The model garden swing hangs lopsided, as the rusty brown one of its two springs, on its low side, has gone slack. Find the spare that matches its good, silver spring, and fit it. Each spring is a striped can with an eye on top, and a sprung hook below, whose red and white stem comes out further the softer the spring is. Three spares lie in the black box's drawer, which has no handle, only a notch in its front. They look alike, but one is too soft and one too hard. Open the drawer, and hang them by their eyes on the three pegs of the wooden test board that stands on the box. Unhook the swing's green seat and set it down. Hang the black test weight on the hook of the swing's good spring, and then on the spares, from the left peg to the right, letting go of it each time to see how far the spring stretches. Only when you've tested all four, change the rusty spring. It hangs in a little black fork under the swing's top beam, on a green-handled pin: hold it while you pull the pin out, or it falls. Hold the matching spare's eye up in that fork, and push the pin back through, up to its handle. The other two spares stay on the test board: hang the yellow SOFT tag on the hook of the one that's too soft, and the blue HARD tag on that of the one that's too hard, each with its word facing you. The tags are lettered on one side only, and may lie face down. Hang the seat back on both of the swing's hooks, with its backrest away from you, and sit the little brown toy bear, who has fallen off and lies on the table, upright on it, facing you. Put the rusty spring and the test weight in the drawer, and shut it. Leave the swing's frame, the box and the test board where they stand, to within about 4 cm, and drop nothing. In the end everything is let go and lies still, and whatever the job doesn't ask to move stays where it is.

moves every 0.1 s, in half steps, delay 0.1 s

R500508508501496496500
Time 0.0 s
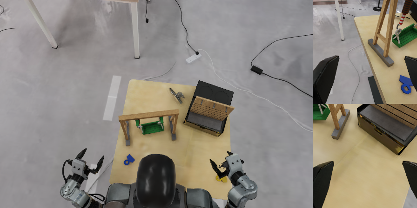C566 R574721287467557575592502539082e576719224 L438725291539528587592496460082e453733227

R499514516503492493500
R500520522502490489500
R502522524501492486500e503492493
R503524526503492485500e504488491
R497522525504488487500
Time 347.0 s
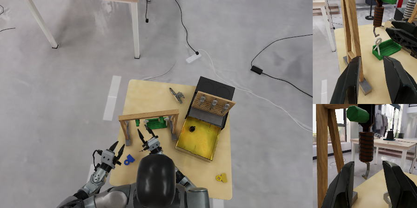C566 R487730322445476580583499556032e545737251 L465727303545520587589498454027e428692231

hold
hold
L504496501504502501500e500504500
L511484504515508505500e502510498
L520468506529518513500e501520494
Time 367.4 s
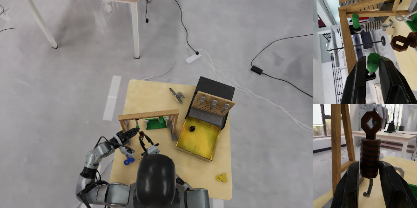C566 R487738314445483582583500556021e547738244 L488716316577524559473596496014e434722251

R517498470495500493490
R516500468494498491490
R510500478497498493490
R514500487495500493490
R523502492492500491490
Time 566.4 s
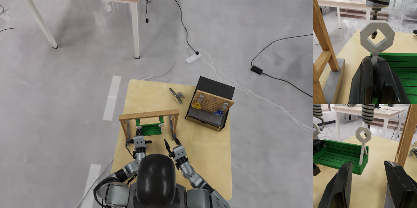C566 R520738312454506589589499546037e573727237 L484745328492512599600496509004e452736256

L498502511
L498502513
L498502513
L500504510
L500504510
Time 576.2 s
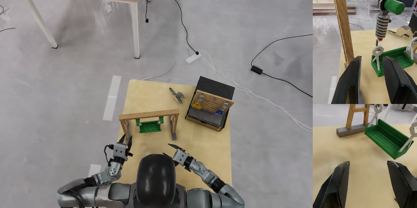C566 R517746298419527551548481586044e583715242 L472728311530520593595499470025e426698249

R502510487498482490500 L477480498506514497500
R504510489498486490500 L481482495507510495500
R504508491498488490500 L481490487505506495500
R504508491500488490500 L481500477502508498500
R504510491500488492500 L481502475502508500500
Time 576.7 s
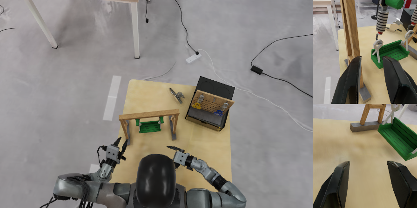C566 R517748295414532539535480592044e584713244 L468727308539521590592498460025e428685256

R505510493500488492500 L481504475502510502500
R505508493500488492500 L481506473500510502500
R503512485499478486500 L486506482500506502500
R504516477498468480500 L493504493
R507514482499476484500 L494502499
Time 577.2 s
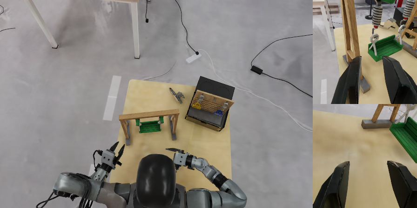C566 R517749292412538527520479596044e585712246 L466727303545520587589497454025e429684258

R508516480497476484500 L494502501
R506518477497470482500 L494502501
R505514485499476484500 L494502503
R506516480497476484500 L494502503
R508518476496472480500 L494502503
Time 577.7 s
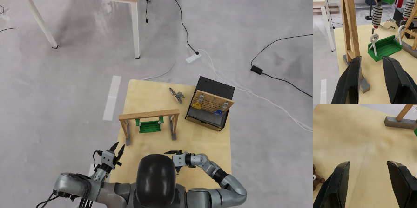C566 R517752286412547507497479598044e585711251 L466727302545520587589497454025e429684257

R509514484499478484500 L494502503
R509516482497476484500 L494502503
R508516478497470482500 L494502503
R508514486499478484500 L494502503
R509514484497478484500 L494502503
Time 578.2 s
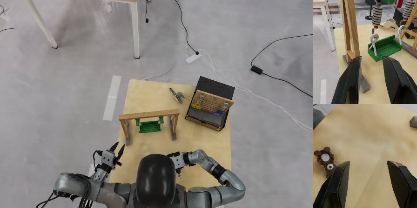C566 R517754281419557487473483595044e584711255 L466727302545520587589497454025e429684257

R507514482497476484500 L494502503
R505512483499476486500 L494502503
R507514484499478486500 L494502503
R508512486499480486500
R506510489498480488500
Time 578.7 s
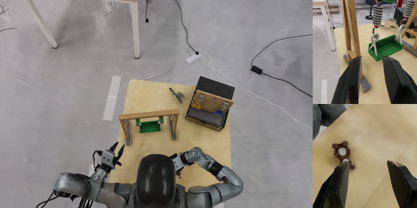C566 R518756276429564472454488588044e583711259 L466728302545520587589498454025e429684257

R506508491498484488500
R506508491500484490500
R507508493500486490500
R505506493500486492500
R503504495500488492500
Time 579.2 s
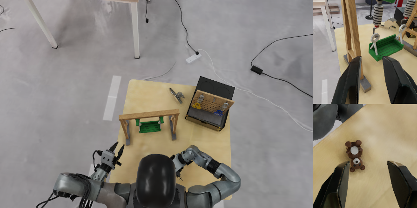C566 R519758272438568461441493581044e581712262 L465728303545520587589498454025e429684257

R503504495500490492500
R503504495501490494500
R504502499501494496500
R502502502501494496500
R502502502501492496500
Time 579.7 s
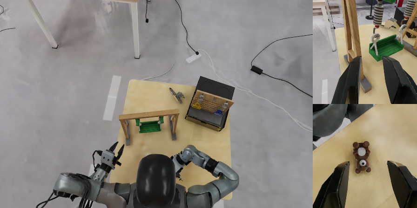C566 R520759270444570456435496576044e580712264 L465728303545520587589498455025e429684257

R502502500501492494500
R504504499501492494500
R504504499501492494500
R504504499501490494500
R504502499501494494500
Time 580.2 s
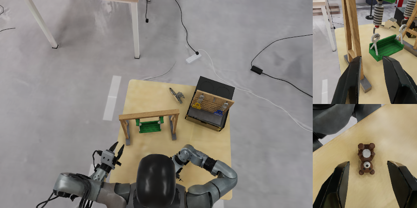C566 R520759269450572451429499570044e579713266 L465728303545520587589498455025e429684257

R502504502501494494500
R502502500501492494500e497488517
R502502502501494496500e497486519
R504502501
hold
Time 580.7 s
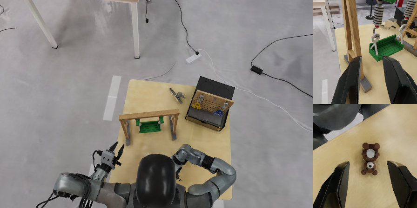C566 R521760268457574449424501565044e578712268 L465728303545520587589498455025e429684257

R501498506
R501498506
R501498508
R501498508
R501498508
R501498508
R501498508
R501498508
R500498508
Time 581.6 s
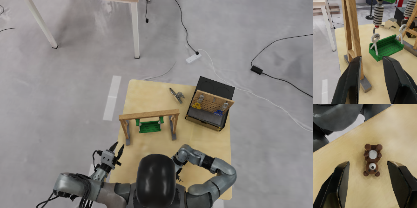C566 R521760267457574448424502565044e578711268 L465728303545520587589498455025e429684257

R499498506
R499498504
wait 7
R498506498
R495512497500502500500
R491522494498506498500
R490530490497508496500
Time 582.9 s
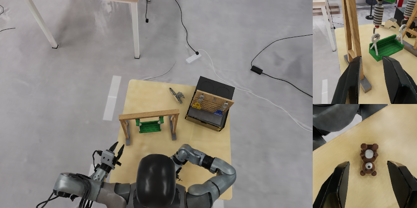C566 R520760268455573449426501567044e577712268 L465728303545520587589498455025e429684257

R492524491
R494524491
R492526489500502498500
R492526487
R493522487
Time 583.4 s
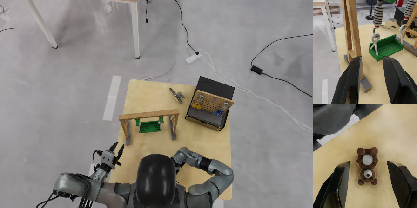C566 R517765266453573450429503570044e576715268 L465728303545520587589498455025e429684257

R496516489
R496514491
R499510492
R500508492
R501506494
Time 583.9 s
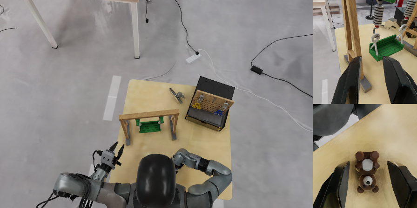C566 R516767265453573450429503570044e575716268 L465728303545520587589498455025e429684257

R501506494
R501506494500498500460
R501504494500498500460
R501504494500498500471
R501504494500498500475
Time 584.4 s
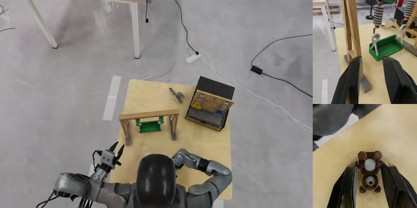C566 R516767265453573450429503571026e575716267 L465728303545520587589498455025e429684257

R501504494500498500475
R501504494500498498475
R501500494498498500490
R501498494
R501490496493498505490
R501482496490498510490
R499472496485500515490
R499468494483500515490
R499476494488500512490
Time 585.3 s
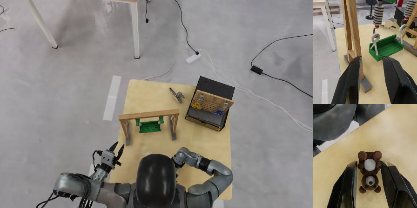C566 R516764265449567446429503570026e576716267 L465728303545520587589498455025e429684257

R499476496490500510490
R501472496490500510490
R501470496488500510490
R499480496493500507490
R499492496
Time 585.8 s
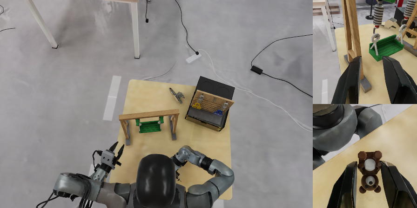C566 R516758265444559442429502570026e577715267 L465728303545520587589498455025e429684257

hold
R499498496
R499498496
R499498496
R499500496
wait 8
R500502500504496497490e497498505
R501506506514486489490e493494516
R503512518530476478490e484488534
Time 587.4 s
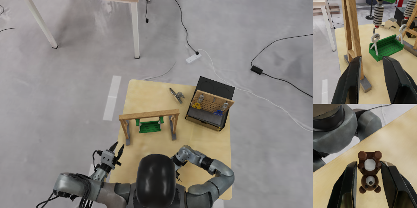C566 R516758264445559441428502569026e576714268 L465728303545520587589498455025e429684257

R505516536551466468490e476480547
R505514558568464463490e470472555
R499502582583466464490e464462560
R490480600594470470490e460454558
R478456610600474479490e455446555
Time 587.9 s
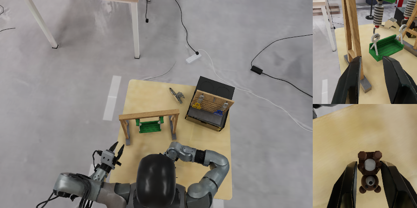C566 R515758277475590466412493547026e570708279 L465728303545520587589498455025e429684257

R463432607600480491490e454444549
R452416592592484501490e456444539
R450412568577486510490e461450530
R456422549559490513490e471458520
R471444530539494513490e484472511
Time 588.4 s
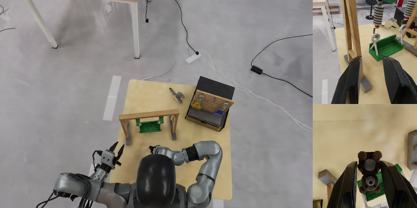C566 R507744296480594526405474519026e561697289 L465728303545520587589498455025e429684257

R485470517522498508490e493486503
R492486512511500504490
R494490513507502503490
R494490511507500503490
R496490513507502503490
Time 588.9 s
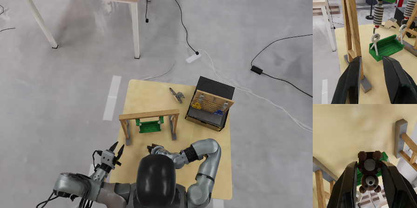C566 R504740298476590535406470514026e559694290 L465728303545520587589498455025e429684257

R496490511507500503490
R496490511507500503490
R496490511507500503490
R496490511507502503490
R496490511507502503490
R496492511505502503490
R498492509
R497494507
R497494507
R497494507
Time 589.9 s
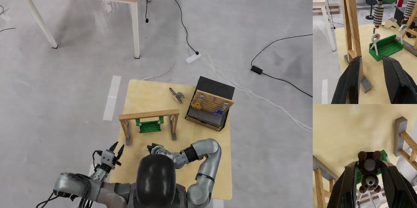C566 R504739299476590536406469514026e559694290 L465728303545520587589498455025e429684257

R497494507
R497494507
R497494507
R497494507
R497494507
R497494507
R499496504
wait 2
R500502508504500499490e498502500
R498510521509502496490e492506501
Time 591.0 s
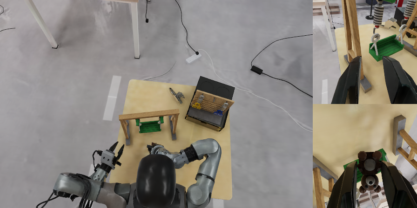C566 R504738299475589537406468514026e558694290 L465728303545520587589498455025e429684257

R496522542517504493490e483514505
R497534558526504487490e473520507
R499542571535504481490e467526506
R500544577542502476490e462528505
R503542579547498471490e460530503
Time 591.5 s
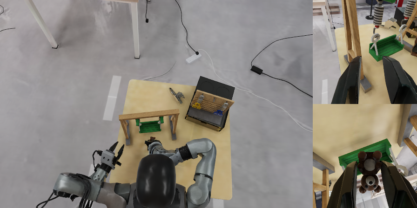C566 R503744310483583553404474511026e554697291 L465728303545520587589498455026e429684257

R504534575551494470490e462528501
R502524567553488470490e465524498
R500514555550486472490e469522498
R498508541540486476490e475518497
R499504525526490485490e485512497
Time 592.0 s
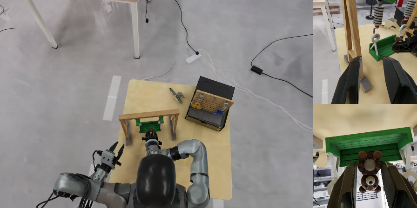C566 R502750324493561579400492498026e546702291 L465728303545520587589498455026e429684257

R500502512513496492490e492506500
R501502504506498497490
R498502500
hold
hold
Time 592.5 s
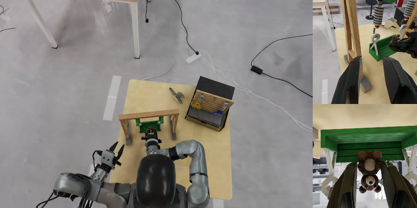C566 R502750327494555583400497495026e544704291 L465728303545520587589498455026e429684257

hold
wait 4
R500502502
R499504504
R498506511
R496508513
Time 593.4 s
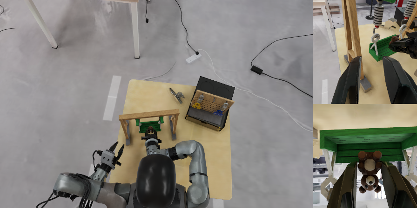C566 R502750327493554584400497494026e544704291 L465728303545520587589498455026e429684257

R498510513
R500508508
R500506508
R500506508500500500490
R500506510
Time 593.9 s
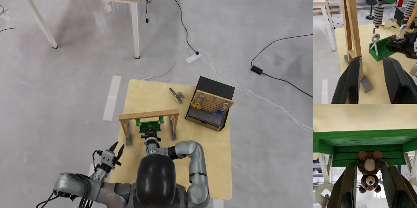C566 R501751330493554584400498493026e543705290 L465728303545520587589498455026e429684257

R500506510
R500508508
R501506504
R501506506
R501506506
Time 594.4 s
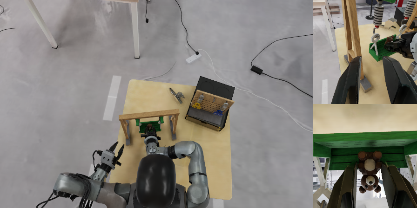C566 R501752331493553584400498493026e543705290 L465728303545520587589498455026e429684257

R501508506
R499506506
R501506504e492494501
R501506504
R503508504
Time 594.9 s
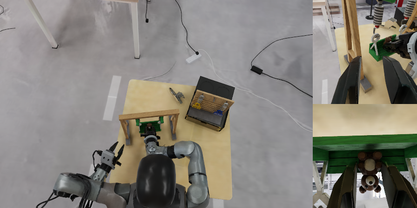C566 R500754332492554584400498492026e542706290 L465728303545520587589498455026e429684257

R503506504
R503506504
R502508502
R504508501
R504508499
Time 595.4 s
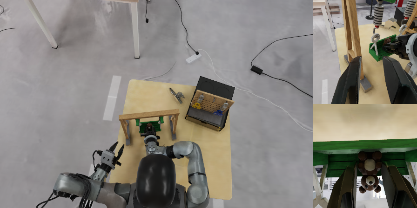C566 R500755333493554584400498493026e541706290 L465728303545520587589498455026e429684257

R502504500
hold
hold
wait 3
R502502502500500500515
R500502502500500500515
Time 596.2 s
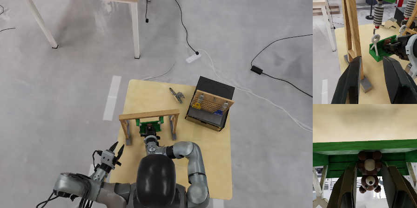C566 R500755333493554584400498493027e541706290 L465728303545520587589498455026e429684257

R500500500500500500512
hold
hold
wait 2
R502498498
R503496493
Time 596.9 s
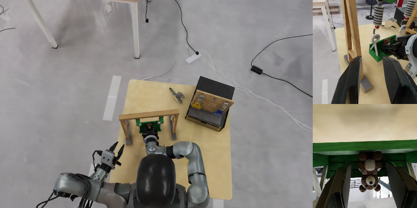C566 R500755333493554584400498493039e541706290 L465728303545520587589498455026e429684257

R502490487
R503486481
R502480477
R501480473
R499484482
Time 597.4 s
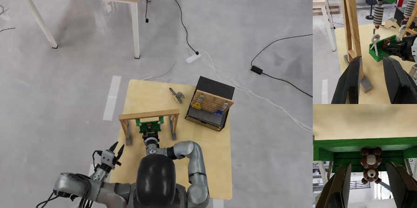C566 R501754329494555584400498494039e542705290 L465728303545520587589498455026e429684257

R501484482502496502500
R504482479502494502500
R503484481502494500500
R503486481502488500500
R507488482502484500500
